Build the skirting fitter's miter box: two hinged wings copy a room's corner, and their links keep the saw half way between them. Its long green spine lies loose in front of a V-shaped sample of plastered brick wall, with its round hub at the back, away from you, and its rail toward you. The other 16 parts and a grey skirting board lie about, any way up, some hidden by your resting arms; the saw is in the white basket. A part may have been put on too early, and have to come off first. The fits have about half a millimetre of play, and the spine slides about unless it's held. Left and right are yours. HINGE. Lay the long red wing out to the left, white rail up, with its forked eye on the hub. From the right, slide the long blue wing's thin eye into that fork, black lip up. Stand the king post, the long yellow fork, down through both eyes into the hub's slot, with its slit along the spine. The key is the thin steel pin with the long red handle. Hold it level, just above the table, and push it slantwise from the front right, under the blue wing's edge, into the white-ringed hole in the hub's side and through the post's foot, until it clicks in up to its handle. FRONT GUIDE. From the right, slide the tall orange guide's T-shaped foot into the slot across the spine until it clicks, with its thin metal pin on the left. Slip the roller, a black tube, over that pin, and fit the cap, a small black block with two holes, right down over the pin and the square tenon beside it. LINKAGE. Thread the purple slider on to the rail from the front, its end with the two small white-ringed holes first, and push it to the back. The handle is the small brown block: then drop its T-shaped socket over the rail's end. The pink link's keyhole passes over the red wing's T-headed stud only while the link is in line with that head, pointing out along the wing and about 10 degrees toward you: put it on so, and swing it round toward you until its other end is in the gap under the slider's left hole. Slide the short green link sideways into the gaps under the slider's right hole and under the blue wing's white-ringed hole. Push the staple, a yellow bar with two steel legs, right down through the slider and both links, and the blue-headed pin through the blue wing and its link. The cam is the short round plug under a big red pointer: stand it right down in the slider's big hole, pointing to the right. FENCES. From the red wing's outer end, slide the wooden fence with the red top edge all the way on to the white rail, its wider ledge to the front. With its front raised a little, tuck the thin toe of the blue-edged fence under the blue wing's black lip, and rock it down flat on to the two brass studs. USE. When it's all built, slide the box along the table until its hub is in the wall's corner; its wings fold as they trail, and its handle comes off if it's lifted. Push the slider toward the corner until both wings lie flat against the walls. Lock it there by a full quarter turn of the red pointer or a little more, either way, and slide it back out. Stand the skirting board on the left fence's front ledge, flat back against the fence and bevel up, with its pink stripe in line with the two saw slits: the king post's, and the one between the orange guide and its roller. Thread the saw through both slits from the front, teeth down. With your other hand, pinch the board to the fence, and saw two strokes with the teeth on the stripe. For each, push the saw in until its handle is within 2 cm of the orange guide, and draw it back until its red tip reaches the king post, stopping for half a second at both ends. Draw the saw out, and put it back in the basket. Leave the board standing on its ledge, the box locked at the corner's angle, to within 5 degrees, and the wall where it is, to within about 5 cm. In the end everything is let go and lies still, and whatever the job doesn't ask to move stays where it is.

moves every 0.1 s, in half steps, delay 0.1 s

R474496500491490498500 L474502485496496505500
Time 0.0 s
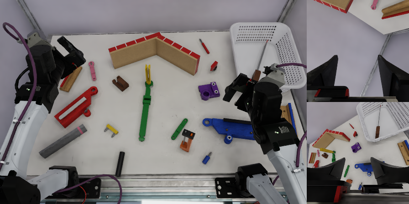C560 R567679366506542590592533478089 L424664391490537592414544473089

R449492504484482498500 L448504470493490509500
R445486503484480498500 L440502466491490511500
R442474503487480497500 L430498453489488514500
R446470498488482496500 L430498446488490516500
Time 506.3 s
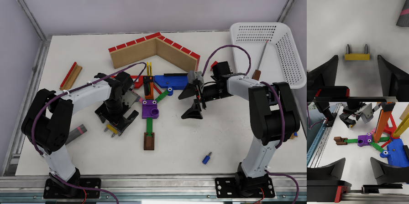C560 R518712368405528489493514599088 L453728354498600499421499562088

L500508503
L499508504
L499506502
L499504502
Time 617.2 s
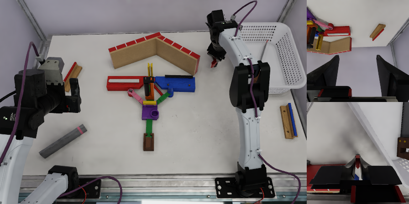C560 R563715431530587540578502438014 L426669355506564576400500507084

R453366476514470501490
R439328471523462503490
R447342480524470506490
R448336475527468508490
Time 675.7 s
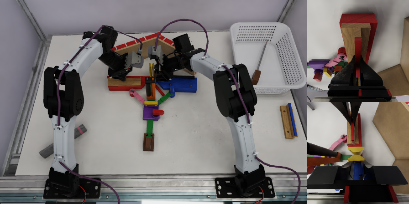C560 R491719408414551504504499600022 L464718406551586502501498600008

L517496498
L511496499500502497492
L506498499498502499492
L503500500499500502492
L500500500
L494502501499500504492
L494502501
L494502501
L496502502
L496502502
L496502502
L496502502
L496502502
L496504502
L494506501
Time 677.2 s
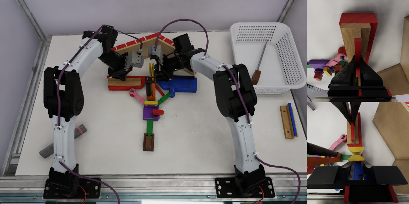C560 R491719408414551504504499600022 L464717405551586501501498600008

L496508502
L496508502
L496508502
L496508502
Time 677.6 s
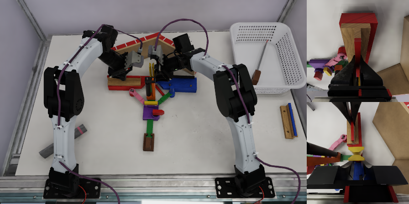C560 R491718408414551504504499600022 L464717405551586501501498600008

L496508502
L497504500
L501498498500500500493
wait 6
L500498500500500500531
L501498498500500500531
L498500499500500500526
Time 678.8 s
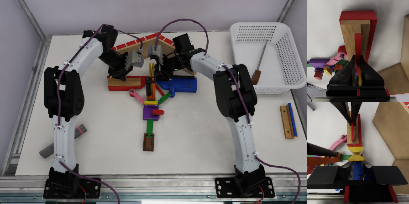C560 R491718408414551504504499600022 L466716405553585501503498600024

L476510502498496506500
L462512506498492509500
L461512508498492509500
L466512504498494509500
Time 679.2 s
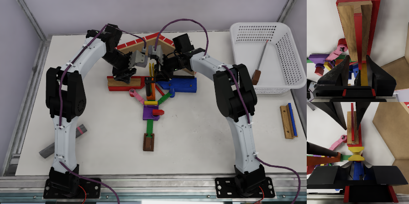C560 R491718408414551504504499600022 L469715405555584500505497600038

L477502500498496509500
L488490496499498507500
L492472494
L495456496
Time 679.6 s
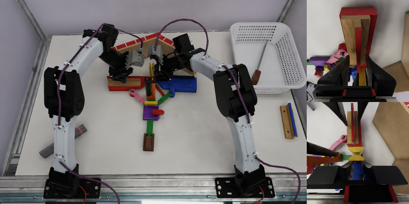C560 R491719408414551504504499600022 L466715405552585501502498600038

L491432485
L486418472
L476404449
L471386437503500502500
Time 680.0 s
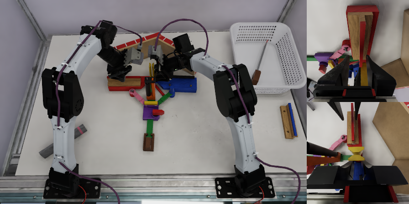C560 R491719408414551504504499600022 L465710404552586499502499600038

L470388431
L472404428
L480444447
L487476467495502504500
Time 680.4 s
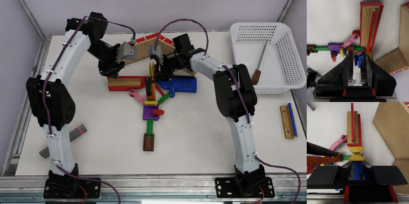C560 R491719408414551504504499600022 L461692395552585503501496600038

L491500483494502505500
L495508491495502504500
L497508498
L497506500
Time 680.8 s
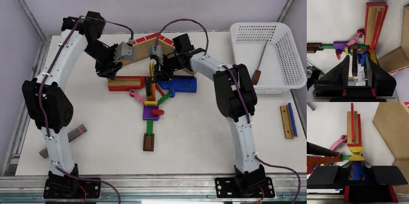C560 R491719408414551504504499600022 L460689391551586501501498600038

L499506502
L499506502
L499506502
L500506503
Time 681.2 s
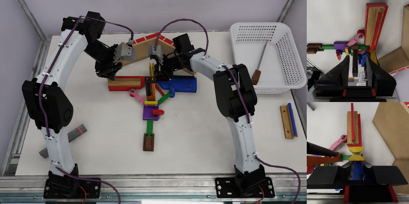C560 R491719408414551504504499600022 L459690391551586501502498600038

L500504503
L502504501
L502504501
hold
hold
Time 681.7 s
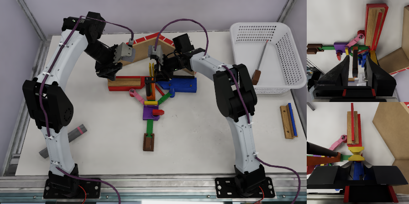C560 R491719408414551504504499600022 L459690391551586500502498600038

R497498498
R495496496503500502490
R493496487
R490496477
R490494467
R491496460497500498490
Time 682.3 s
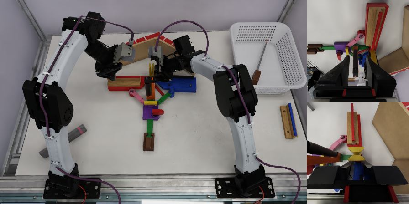C560 R490719408413549505504497600022 L459690391551586500502498600038

R489496459495500496490
R489498456494500495490
R488498453492498494490
R490498454491498495490
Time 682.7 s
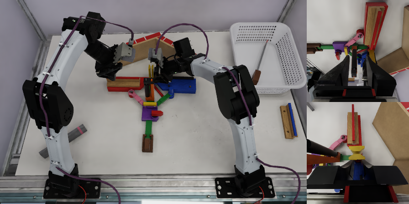C560 R490719407413548507506495600022 L459690391551586500502498600038

R491498453489498494490
R494500449489498494490
R494500452489498494490
R496500456489496494490
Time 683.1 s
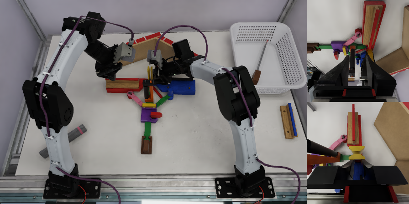C560 R489719405413548508506494600022 L459690391551586500502498600038

R497500462489496494490
R497500465489498494490
R497500465489498494490
R497500465489498494490
R498500466489498494490
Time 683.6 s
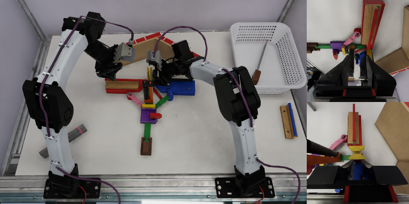C560 R489719403413549507505494600022 L459690391551586500502498600038

R500500470488498496490
R504500478490498497490
R505500486491500498490
R506500492493500499490
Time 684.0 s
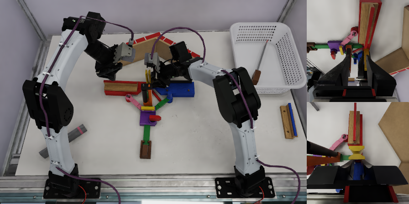C560 R488719400414551505504496600022 L459690391551586500502498600038

R506500495
R505500496
R504500498
hold
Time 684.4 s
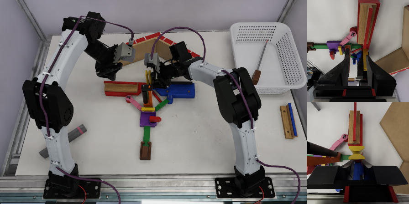C560 R488719399414551505504498600022 L459690391551586500502498600038

hold
hold
R502500501499500502524
R503500500499500502524
R502500501499500502522
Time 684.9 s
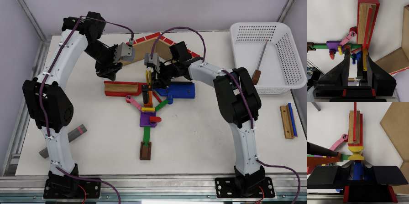C560 R488718399414551503503499600032 L459690391551586501502498600038

R506510512
R509524517505506494500
R509526517503506492500
R508526516503506492500
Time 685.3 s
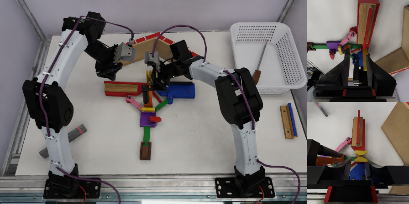C560 R487715397412548501501501600044 L459690391551586501502498600038

R509522515503506492500
R511516516505506494500
R511504511504504495500
R512494507
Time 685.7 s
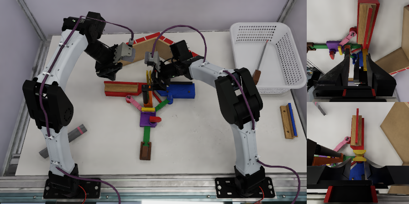C560 R487716398413549503503500600044 L459690391551586501502498600038

R515480507
R521466506
R533448513
R542426525504504501500
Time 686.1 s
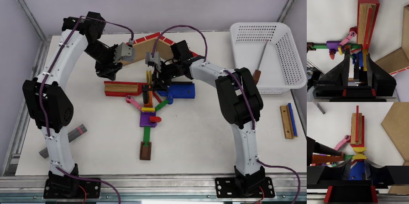C560 R489717397414551502504502600044 L459690391551586501502498600038

R559418538508510503500
R573420543509514507500
R577432537509516507500
R580446531507516508486
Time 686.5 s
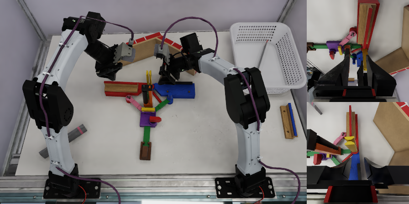C560 R499710403415551509511501599044 L459690391551586501502498600038

R581458522504516508486
R581468517501516508490
R558472510501510508500
R558468510504512511500
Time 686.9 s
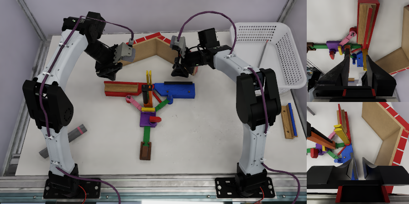C560 R511706408415550519521500598031 L459690391551586501502498600038

R561464509507512511500
R574462512506516512500
R559458515509512512500
R562460515510514510500
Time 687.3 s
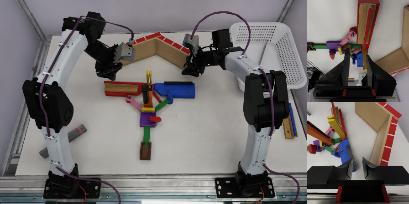C560 R522706410417549525530501595031 L459690391551586501502498600038

R562464508509514512500
R573466503507516511500
R558464507507512511500
R565462507510516510500
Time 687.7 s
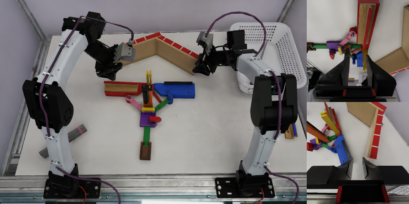C560 R535704412419546536541501591031 L459690391551586501502498600038

R564466502510516510500
R575468495510518510500
R558466500509512507500
R563466501511514509500
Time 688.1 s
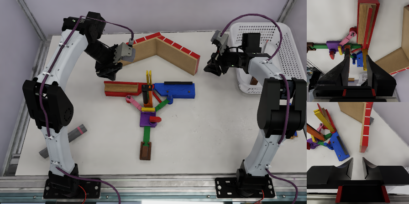C560 R547702412423544545551501586031 L459690391551586501502498600038

R562468495511514509500
R573472488510518510500
R560470491509514507500
R565468492512516507500
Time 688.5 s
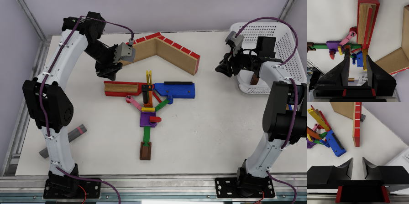C560 R559701411427542554560501580031 L459690391551586501502498600038

R563470488512516507500
R572474479511518509500
R559474485509514507500
R562472485511516506500
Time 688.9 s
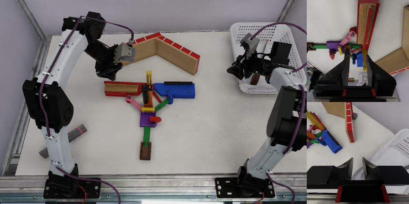C560 R570700408433539563568501573031 L459690391551586501502498600038

R560474478511516506500
R569478470512518507500
R558478477511514506500
R560476475512516504500
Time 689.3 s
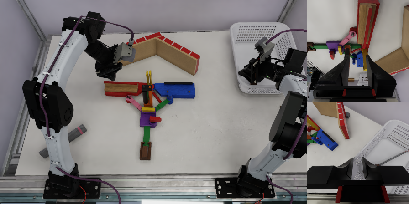C560 R582699404440537571576501565031 L459690391551586501502498600038

R556478470512516504500
R563482461512520504500
R553480470512516504500
R554480469513516503500
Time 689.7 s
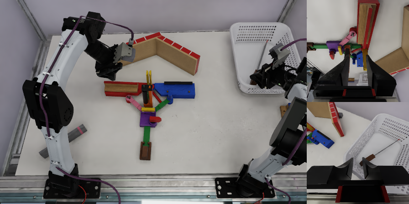C560 R590699400447535577582501557031 L459690391551586501502498600038

R553482465513516503500
R562486452512522504500
R553482465510518503500
R549482462512518501500
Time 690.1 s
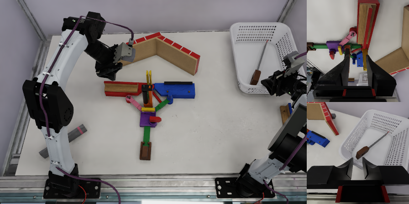C560 R600699393456532584589501546031 L459690391551586501502498600038

R546486457512518501500
R554494443512522501500
R547490455512518501500
R544490456513518500500
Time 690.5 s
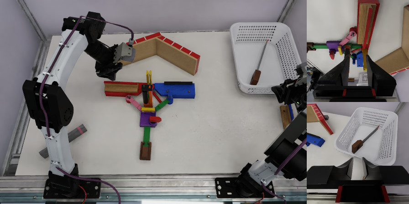C560 R611699384470529591595501531031 L459690391551586501502498600038

R540492452513518500500
R546498437513522500500
R540492452511518499500
R535494451512518497500
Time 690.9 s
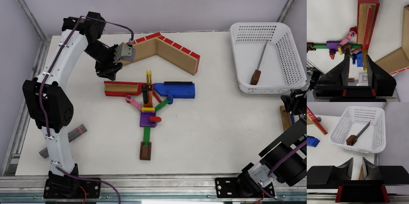C560 R618700375482526595598501518031 L459690391551586501502498600038

R532498446512520497500
R535506431511524499500
R531498450510518497500
R524500456509516495500
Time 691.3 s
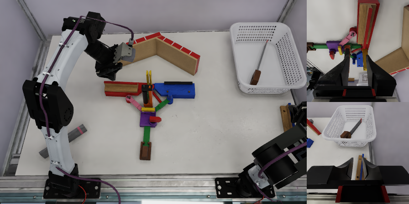C560 R623702367493523597600501506031 L459690391551586501502498600038

R517504458509514495500
R517512452508516496500
R517516462508512496500
R509516479506504495500
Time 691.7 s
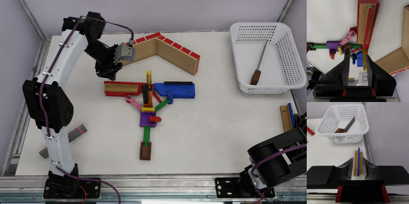C560 R627705358505521598600501495031 L459690391551586501502498600038

R504518488505500496500
R503520492
R502520494
R501518496
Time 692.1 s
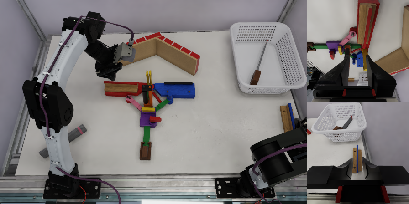C560 R628708355509520598600500491031 L459690391551586501502498600038

R500518497
R500518497
R498520499
R498514499
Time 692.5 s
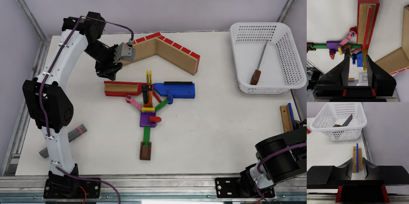C560 R628710355509519598600501491031 L459690391551586501502498600038

R501508498
R503502500504498495500
hold
hold
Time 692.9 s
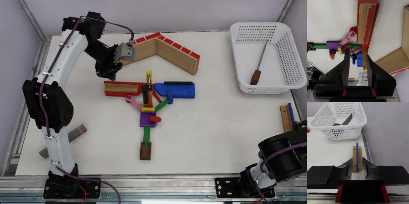C560 R628711354509519598600499491031 L459690391551586501502498600038

hold
hold
hold
hold
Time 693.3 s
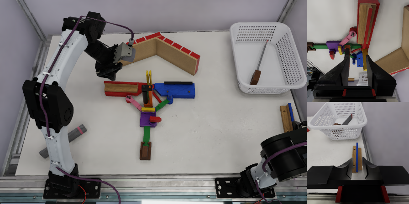C560 R628712354509518598600499492031 L459690391551586501502498600038

hold
hold
hold
R505510509502502497500
R514518518503504492500
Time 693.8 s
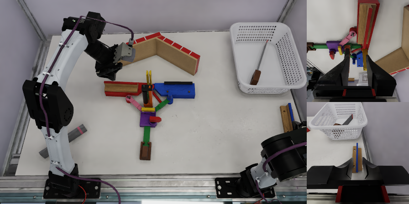C560 R628712355508517598600498492031 L459690391551586501502498600038

R511526521504502495500
R511520521502502494500
R511510519501504493500
R512502514501504493500
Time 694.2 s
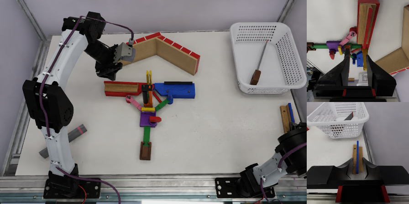C560 R628717356507516598600500493031 L459690391551586501502498600038

R510504510498506496500
R508508509
R507512511497504500500
R503518510
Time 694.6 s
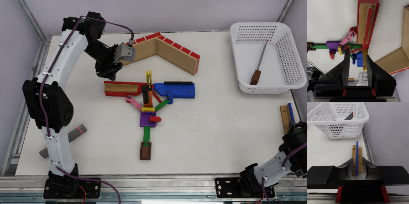C560 R628718357507516599600498493031 L459690391551586501502498600038

R503518510496504505500
R504510508
R507504508
R508502506
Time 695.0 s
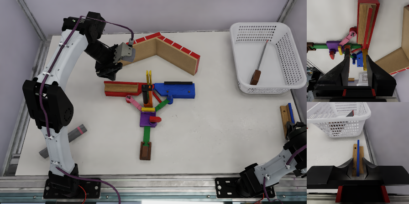C560 R627720358506516598600501494031 L459690391551586501502498600038

R508502506
R506502505
R506502505
R506502505
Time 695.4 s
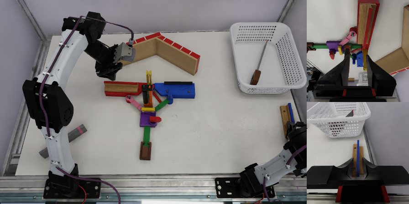C560 R627720358507517598600501493031 L459690391551586501502498600038

R506500502
R504500501
hold
hold
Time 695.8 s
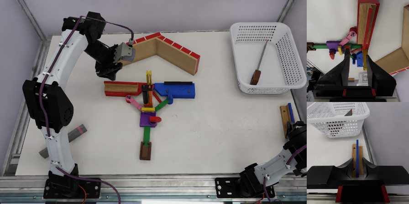C560 R628721359508518598600501491031 L459690391551586501502498600038

hold
R500498500501498498470
R500498500501498498470
R500498500501498498482
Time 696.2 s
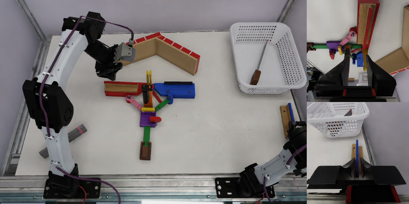C560 R628721359509518598600501491019 L459690391551586501502498600038

R500498500501498498494
R500498500501498498494
R500498500500498500494
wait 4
R500480500500500500494
